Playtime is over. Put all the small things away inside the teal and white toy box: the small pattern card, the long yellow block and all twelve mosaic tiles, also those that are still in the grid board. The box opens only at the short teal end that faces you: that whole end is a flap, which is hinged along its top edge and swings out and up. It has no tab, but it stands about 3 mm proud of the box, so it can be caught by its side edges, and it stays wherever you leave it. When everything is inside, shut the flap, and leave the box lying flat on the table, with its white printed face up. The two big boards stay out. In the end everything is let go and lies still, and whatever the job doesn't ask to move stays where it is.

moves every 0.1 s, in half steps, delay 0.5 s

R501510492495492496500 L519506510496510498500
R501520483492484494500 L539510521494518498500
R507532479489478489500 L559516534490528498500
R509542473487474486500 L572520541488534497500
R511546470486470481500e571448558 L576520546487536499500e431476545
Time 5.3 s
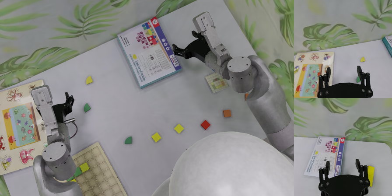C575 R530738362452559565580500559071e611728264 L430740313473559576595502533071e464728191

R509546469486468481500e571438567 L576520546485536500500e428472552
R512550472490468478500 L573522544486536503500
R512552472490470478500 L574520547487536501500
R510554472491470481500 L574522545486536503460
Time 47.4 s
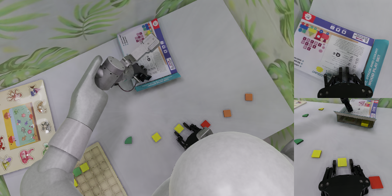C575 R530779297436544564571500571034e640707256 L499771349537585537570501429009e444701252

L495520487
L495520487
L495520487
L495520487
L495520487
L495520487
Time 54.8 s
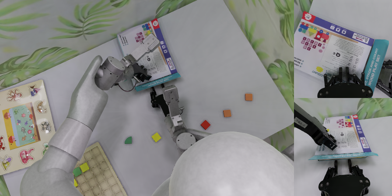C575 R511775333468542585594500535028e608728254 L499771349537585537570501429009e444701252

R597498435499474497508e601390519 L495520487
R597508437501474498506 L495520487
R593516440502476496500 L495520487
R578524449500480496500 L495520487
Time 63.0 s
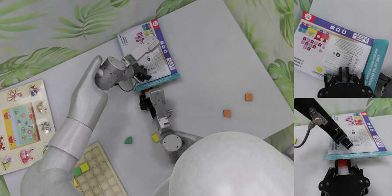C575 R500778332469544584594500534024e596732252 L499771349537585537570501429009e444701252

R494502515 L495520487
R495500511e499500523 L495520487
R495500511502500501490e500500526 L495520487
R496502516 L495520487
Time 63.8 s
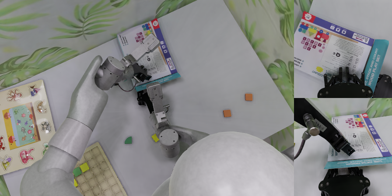C575 R498778337469543585594501534024e594732258 L499771349537585537570501429009e444701252

R499502506 L495520487
R501502503 L495520487
L495520487
L495520487
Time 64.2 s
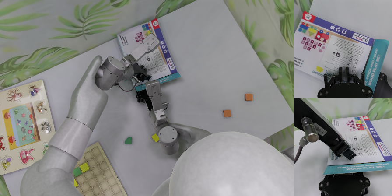C575 R498778340469541586594500534024e594732261 L499771349537585537570501429009e444701252

L495520487
L495520487
L495520487
L495520487
R501502498500500500514 L495520487
R502500496 L495520487
R503498488 L495520487
R505494483499500502493 L495520487
R514490462500500500491 L495520487
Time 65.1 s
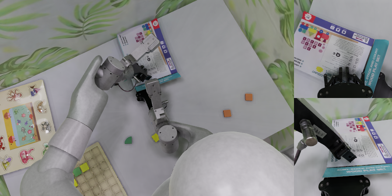C575 R497778341469541586594500535024e593733261 L499771349537585537570501429009e444701252

R520488443502500501493 L495520487
R536488435496494498500 L495520487
R555486437493488497500e586478487 L495520487
R587482454494476498500e633454509 L495520487
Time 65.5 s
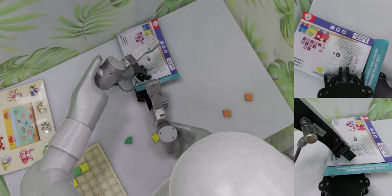C575 R498778340469541586594500534036e594732260 L499771349537585537570501429009e444701252

R607484468497464497500 L495520487
R623486487500460496500 L495520487
R622484495502460496500 L495520487
R621486502502460496500 L495520487
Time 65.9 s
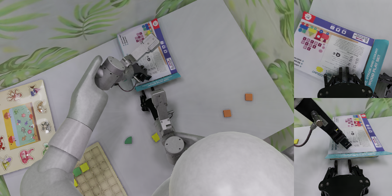C575 R503775330467542584593500536028e603730257 L499771349537585537570501429009e444701252

R621490502502460496500 L495520487
R621494502504460495508 L495520487
R620500499502458494508 L495520487
R620506499502458494506 L495520487
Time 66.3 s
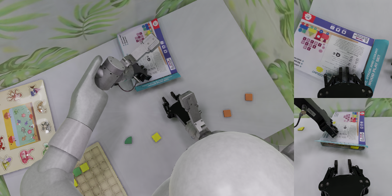C575 R522772324447545572582502558028e631715263 L499771349537585537570501429009e444701252

R620506503502458494500 L495520487
R620510503502460494500 L495520487
R618510505502460496500 L495520487
R617516500502460496500 L495520487
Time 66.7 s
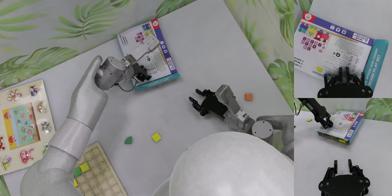C575 R544769325429543555562502578032e649686278 L499771349537585537570501429009e444701252

R616516504503462497500 L495520487
R596516508503470499500 L495520487
R578516511503476499500 L495520487
R550516510502484501500 L495520487
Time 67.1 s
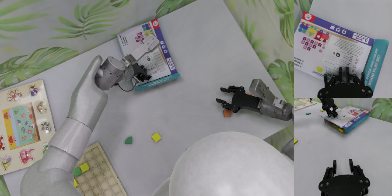C575 R567769325416543533537501593035e650668289 L499771349537585537570501429009e444701252

R528516510504490502500e502548470 L495520487
R508508506e502530479 L495520487
R504504502 L495520487
L495520487
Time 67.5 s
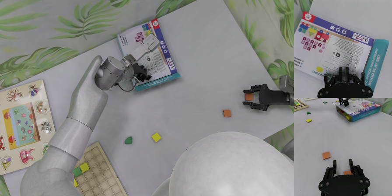C575 R588773324411544509511501599035e650669288 L499771349537585537570501429009e444701252

L495520487
L495520487
L495520487
L495520487
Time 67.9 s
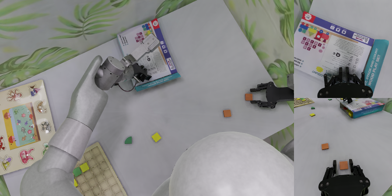C575 R594775326410544505505500600035e650677284 L499771349537585537570501429009e444701252

L495520487
R499508502 L495520487
R500514504 L495520487
R501514507 L495520487
R501510507 L495520487
R501512503 L495520487
R500514500 L495520487
R498510499 L495520487
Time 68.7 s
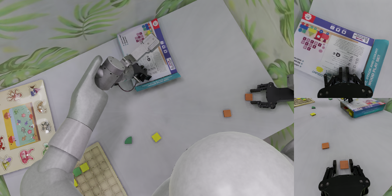C575 R594776326410544504504500600035e650678284 L499771349537585537570501429009e444701252

R499506502 L495520487
R500506500e498514488 L495520487
R500504500498498499480e500512489 L495520487
R500502500498500499480 L495520487
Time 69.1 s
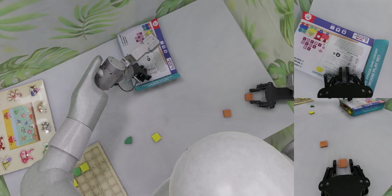C575 R594778326410544504505500600035e650681283 L499771349537585537570501429009e444701252

R501500503500500500486 L495520487
R501500503500500500493 L495520487
R501500503500500500493 L495520487
R501500503500500500493 L495520487
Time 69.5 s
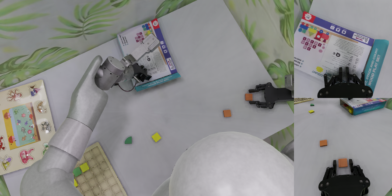C575 R594779326410544504504500600033e649683281 L499771349537585537570501429009e444701252

L495520487
L495520487
L495520487
L495520487
